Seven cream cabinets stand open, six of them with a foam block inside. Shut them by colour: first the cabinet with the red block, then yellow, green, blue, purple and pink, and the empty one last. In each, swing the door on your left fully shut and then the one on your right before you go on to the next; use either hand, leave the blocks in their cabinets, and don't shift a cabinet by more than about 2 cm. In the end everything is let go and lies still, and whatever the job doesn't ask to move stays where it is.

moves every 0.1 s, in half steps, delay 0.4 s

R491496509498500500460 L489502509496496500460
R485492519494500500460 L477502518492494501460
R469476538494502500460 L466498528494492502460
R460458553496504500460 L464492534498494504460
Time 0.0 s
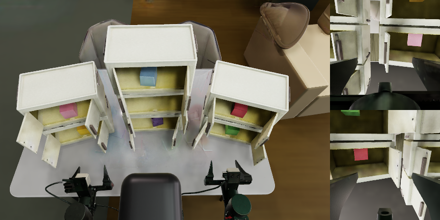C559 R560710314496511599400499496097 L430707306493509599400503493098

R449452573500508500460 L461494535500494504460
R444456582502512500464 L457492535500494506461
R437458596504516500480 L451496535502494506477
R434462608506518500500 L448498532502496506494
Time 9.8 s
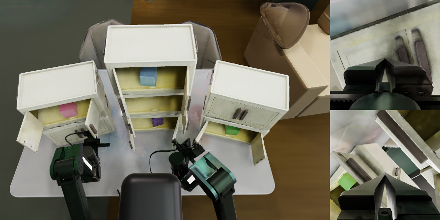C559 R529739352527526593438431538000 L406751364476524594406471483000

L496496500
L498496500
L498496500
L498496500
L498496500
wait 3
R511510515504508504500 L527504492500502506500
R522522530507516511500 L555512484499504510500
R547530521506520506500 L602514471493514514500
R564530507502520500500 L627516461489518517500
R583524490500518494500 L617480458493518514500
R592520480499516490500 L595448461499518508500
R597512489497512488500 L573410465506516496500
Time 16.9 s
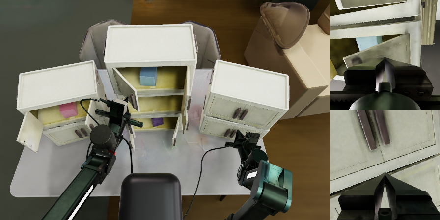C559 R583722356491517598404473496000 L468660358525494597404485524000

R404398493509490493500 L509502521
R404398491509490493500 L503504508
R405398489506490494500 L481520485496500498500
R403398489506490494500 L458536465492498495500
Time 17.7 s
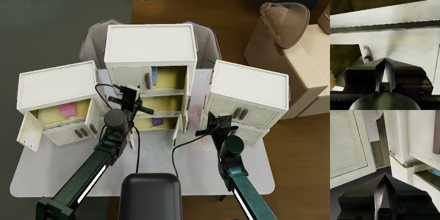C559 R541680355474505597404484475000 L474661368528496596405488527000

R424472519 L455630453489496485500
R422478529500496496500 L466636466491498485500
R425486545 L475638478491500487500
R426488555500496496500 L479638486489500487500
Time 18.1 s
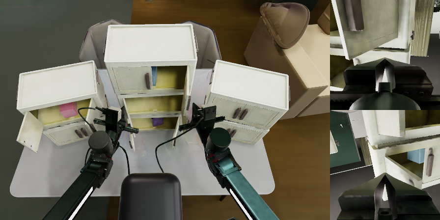C559 R524665354468502595406487468000 L459678354522503597403497522000

R442492560 L482632499489504487500
R456496557502498498500 L485630507489506489500
R475498544 L495598510495506492500
R486496531 L503566510499506492500
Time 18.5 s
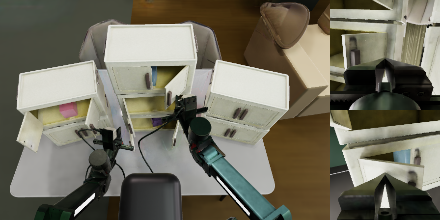C559 R508662361465503594407489466000 L452707348521512597402507520000

R495492514 L503522508504504494500
R502494506
R504496502 L500496498
R502496502 L498500496
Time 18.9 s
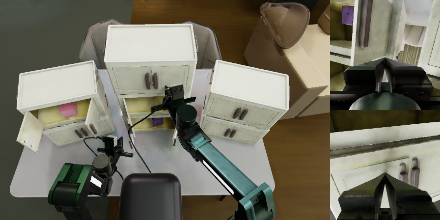C559 R499662371464503593407490465000 L450732349524520595403515521000

R504496504 L498502496
R504496504 L498502496
R504498502
hold
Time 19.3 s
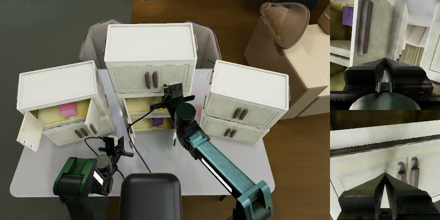C559 R499662372464503593407490465000 L451734350525518595404517523000

hold
hold
hold
R506520478500500494500 L508522507498502498500
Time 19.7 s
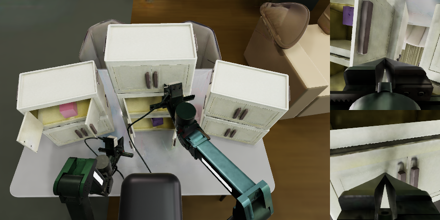C559 R499662372464503593407490464000 L451734350526518595404517523000

R511540457499502490500 L513544515496504494500
R515566431497502484500 L535550522497506490500
R516578417497502482500 L556544528499508488500
R520590421497504480500 L568538537501508488500
R523596431499504480500 L567534541501506488500
R526604448499502482500 L565530551503504488500
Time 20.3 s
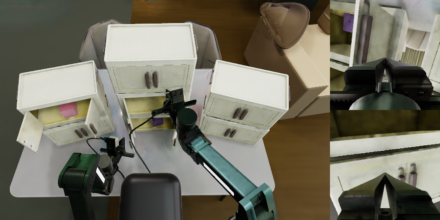C559 R501668367465505594406494465000 L452740351527520594405519524000

R525608458499502484500 L564526559505502486500
R524608466499502484500 L548518564505500490500
R524612470499502484500 L536512561503500492500
R528614476497502482500 L521508548
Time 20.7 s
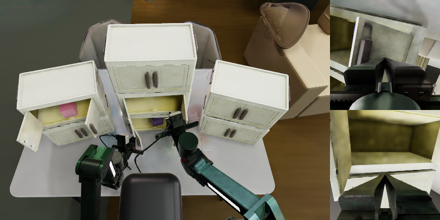C559 R505687353467512594406506467000 L465748359534517593408526529000

R531612480497502482500 L514508533500500498500
R541610493497504482500 L507508517
R548606501497504482500 L501506510
R533594514497502484500 L470506500498496502500
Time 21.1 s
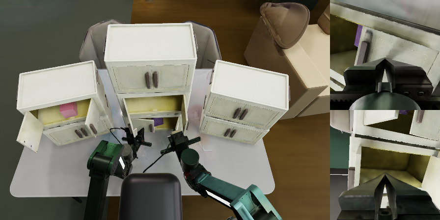C559 R511709346470518594407516467000 L473750371536511593410530532000

R514584525499498486500 L441508490496494506500
R481564537501496490500 L398508473495492510500
R459550543502494494500 L376502463499494512500
R440534550504494498500 L369498457499496514500
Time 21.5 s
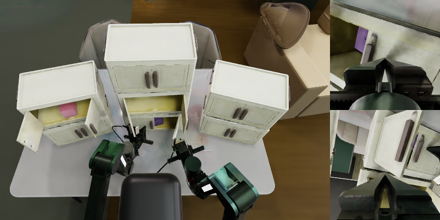C559 R520732346477526594409527470000 L475751373538510592411530533000

R436528552 L367498455499496514500
R436520560500496502500 L373492451501498512500
R437522562500496502500 L373490447501498512500
R448520558 L376474443505496512500
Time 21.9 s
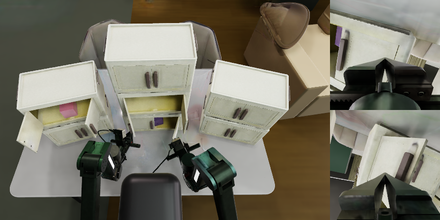C559 R516744355478526594411533470000 L454753367531516594407527527000

R456518551498496502500 L380466441509494513500
R470516534 L386458438511494515500
R480516521 L388452434513494515500
R489514507 L389446432515494517500
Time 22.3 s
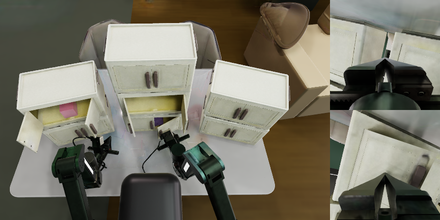C559 R505746368476522595411533470000 L427752357526519595405521522000

R494510504 L391448432515494515500
R496508500 L388448436515494513500
R498508500 L386452440513496513500
R498508500 L381448452511498509500
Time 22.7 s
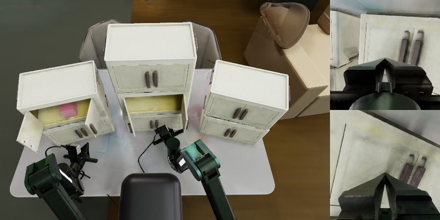C559 R500748375475521594411533469000 L403744344518513597402511516000

R496508500 L380448461510502505500
R498508500 L394440474506504500500
R498508500 L405434481504504498500
R498506500 L440438496502504496500
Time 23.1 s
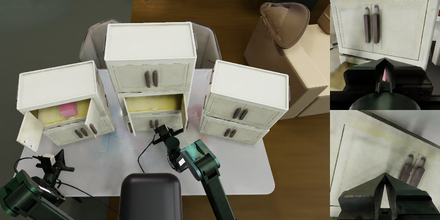C559 R499748375475522594411533469000 L379733332511504599401500511000

R500506498 L470446502500504494500
R500506498 L492470505500504494500
R500504498 L496490504
L500500502
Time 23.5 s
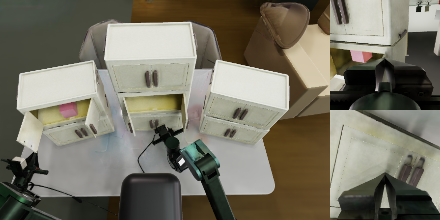C559 R499748375474522594411532468000 L358721327511499599401494511000

hold
hold
hold
R518488479502500500500 L500484506496502498500
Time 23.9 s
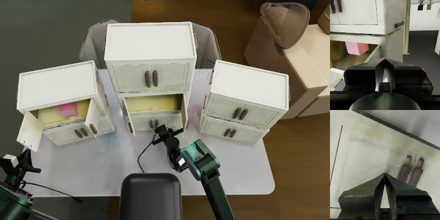C559 R499749375474522594411532468000 L356715328513498599401495513000

R533476456504500498500 L501466510
R553444430510498499500 L527458520496504502500
R564422414514498499500 L548462529
R582412420514498503500 L565470539496504500500
R591412428514496505500 L569476541496502500500
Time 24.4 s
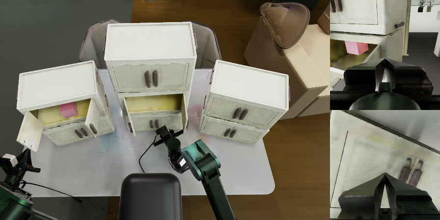C559 R502749372475524594411532468000 L356714328513499599401497513000

R591408454511494511500 L571480547496502502500
R584406478511494515500 L570482553496502502500
R549420491509494515500 L559486566
R520438497503492512500 L553486574496500502500
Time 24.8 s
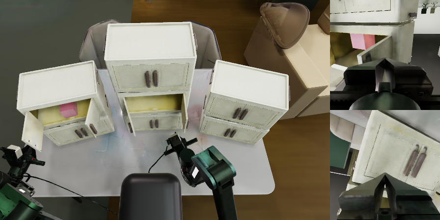C559 R517737357475520595411534469000 L366707334517501599401497517000

R500468498500492506500 L533488573
R496488498 L519490570
R492498495 L506494553
R494494498 L505498536
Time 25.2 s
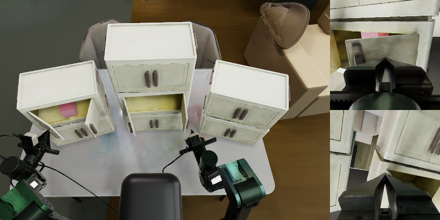C559 R532721354473511596408528471000 L379704346519504598402498519000

R494492498 L501498518
R494492498 L499500510
R496494498 L517500483498496500500
L537500459498492500500
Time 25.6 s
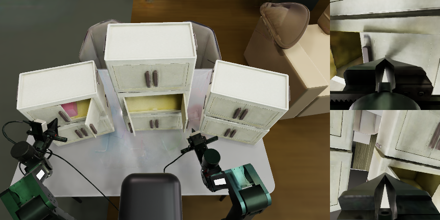C559 R532719354471512595409526469000 L383702357519505598402497519000

L575496431500490502500
L598492421502488502500
L616492424504490502500
L619494428506490502500
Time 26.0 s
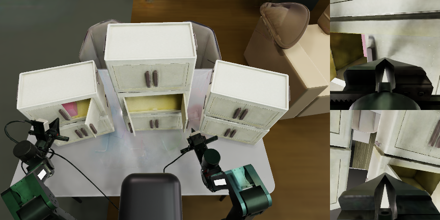C559 R531718354470511595409526468000 L385703356517506598401498517000

L620496444506490500500
L617494458508490501500
L595492493506490500500
L577488519504488500500
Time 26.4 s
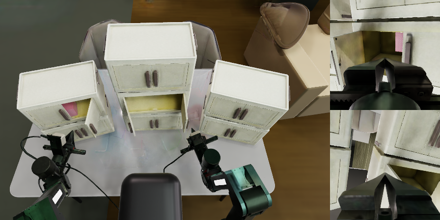C559 R531718354470511595409526468000 L406704341512507599401498512000

L541486547502486500500
L516484561502484500500
L476484560502484498500
L452484555502486498500
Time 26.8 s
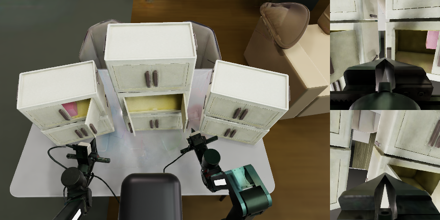C559 R531718354470511595409526468000 L430704335510506599401498510000

L429486547504486500500
L421490543502488500500
L417490546502490500500
L420488554502492500500
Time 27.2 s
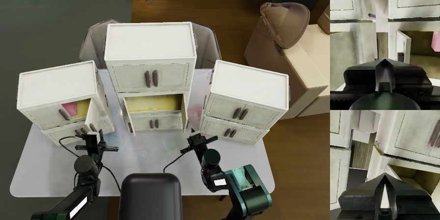C559 R531718354470511595409526468000 L431703346501507600400498501000

L434492553
L444494550502496500500
L461496535
L474496524
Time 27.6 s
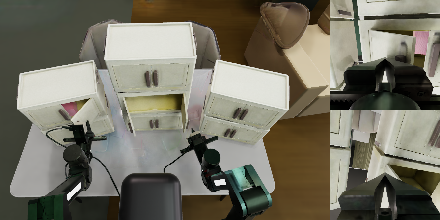C559 R531718354470511595409526468000 L416702355493506600400498493000

L489494513
L496494506
L498496502
L498494502
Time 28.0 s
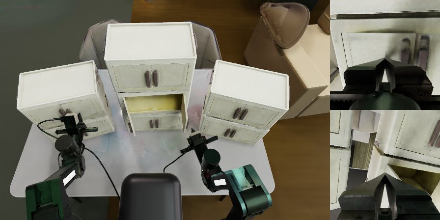C559 R531718354470511595409526468000 L406702364490506599400499490000

L496496502
L498496502
L498496502
L498496500
L498496500
hold
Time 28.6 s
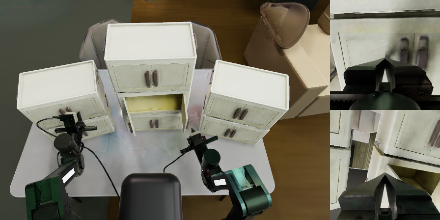C559 R531718354470511595409526468000 L405702365491506599400499491000

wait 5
L531498492500504500500
L565498485500508500500
L618502472500518498500
L645508464498522498500
L655508459498524498500
L653508459500524498500
L637508468500520498500
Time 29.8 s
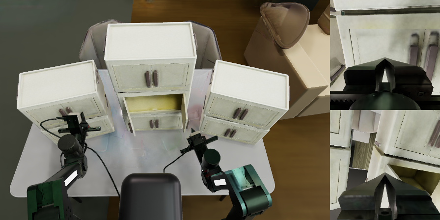C559 R531718354470511595409526468000 L413701363493505600400498494000

L620506476498518498500
L603506493498516498500
L596508505498514498500
L590508530498512500500
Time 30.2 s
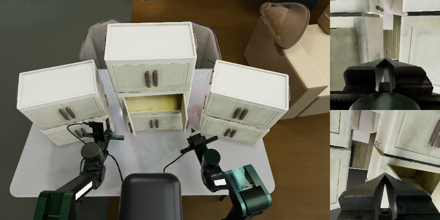C559 R531718354470511595409526468000 L442701356509504599400499510000

L587506550500512500500
L574508563498510500500
L561512566498510500500
L540512555496508502500
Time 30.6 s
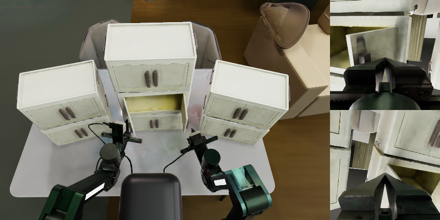C559 R531718354470511595409526468000 L462701357519503598402500519000

L529516540496506502500
L521516520496504502500
L514518507496504502500
R495480508504498504500 L491516479492502501500
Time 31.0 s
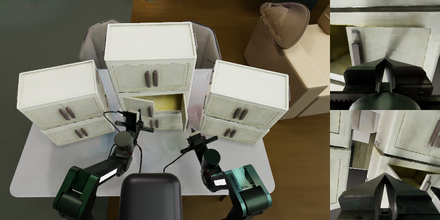C559 R531718354470511595409526468000 L474700370523501597403501523000

R489458515506494506500 L471514456490500503500
R462454523503492508500 L443512422488496503500
R438464528501492508500 L429512399488494503500
R420478530497494508500 L422514388488492503540
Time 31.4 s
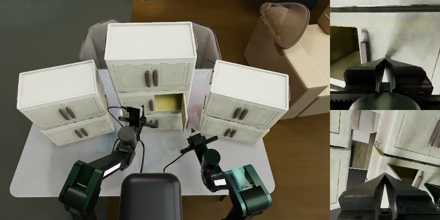C559 R531718354470511595409526468000 L476701373523501597403501523000

R417482536498496506500 L422516388490492503540
R420490549496496504500 L422520386492492503540
R424492557496498504500 L422522386492492501540
R438498558496498504500 L428524389494492502540
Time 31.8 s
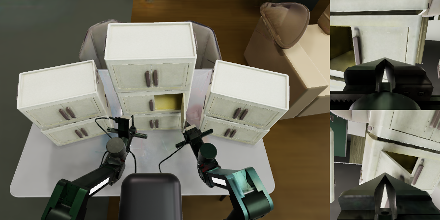C559 R522708358464505593409523464000 L464701358518506598402501518005

R452502557 L431528393496492502540
R471506546 L452530418496494502525
R480508533496502502500 L472530446496496502511
R491508517 L492524473
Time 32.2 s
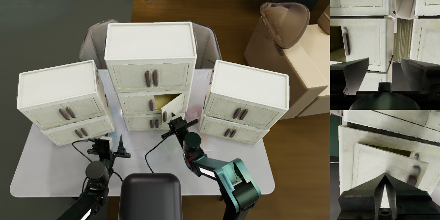C559 R506705368461503592410520461000 L446701336510508599400501510064

R497510508 L501518488496504502500
R502508504 L506512496496506502500
R502508504 L508510497496504502500
R502508504 L508510497
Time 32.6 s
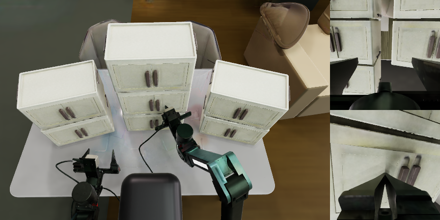C559 R501704375461503592410519461000 L436703322503506600400501503096

R502508504 L506510496
R500506504 L504508498
R500504502 L502506498
R500504502
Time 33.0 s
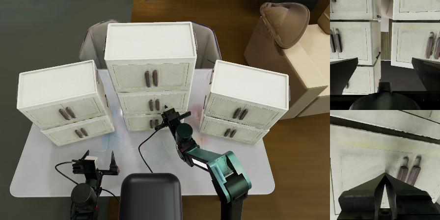C559 R500704375461504592410518461000 L436704321504507600400501504096

R502504502
hold
hold
hold
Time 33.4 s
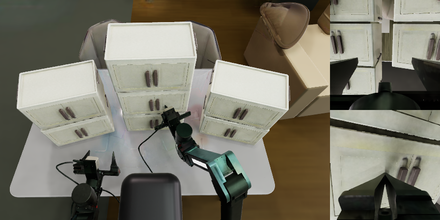C559 R500705376461504592410518461000 L437705321504508600400500504096

R521502485498502500500
R540500469494506502500
R570494441492510505540
R586484424493510508540
R598486417491512509540
R598490415491514509540
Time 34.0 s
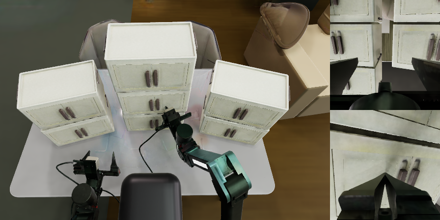C559 R503706374462507592409518461000 L437705321504508600400500504096

R594494414493514510540
R590496418495512508538
R569496437497510508522
R545496453500506506509
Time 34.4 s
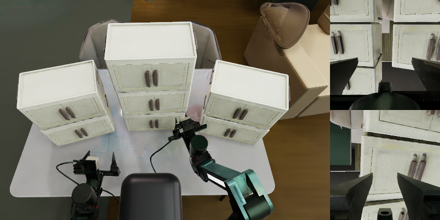C559 R520705360470512595406512468051 L437705321504508600400500504096

R518498473
R503496488
R496494494
R496492494
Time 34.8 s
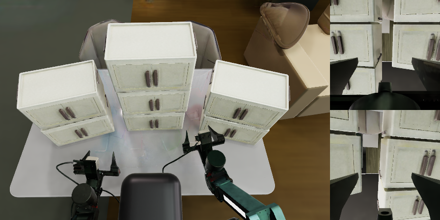C559 R536705347478514597403506477096 L437705321504508600400500504096

R496492494
R496492496
R498494498
R498496498
R500496498
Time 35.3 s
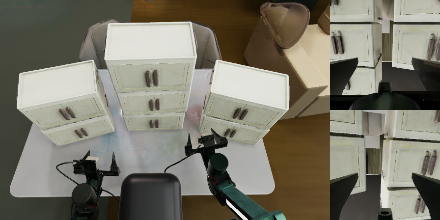C559 R538705345479515597403506478097 L437705321504508600400500504096

hold
hold
hold
hold
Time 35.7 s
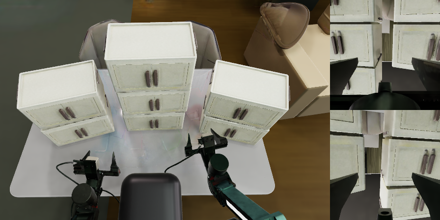C559 R537705344478514597403505477097 L437705321504508600400500504096

hold
hold
hold
hold
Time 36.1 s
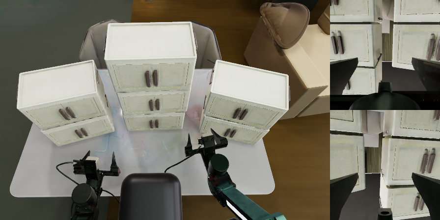C559 R537704344478513597403505477097 L437705321504508600400500504096

hold
hold
hold
hold
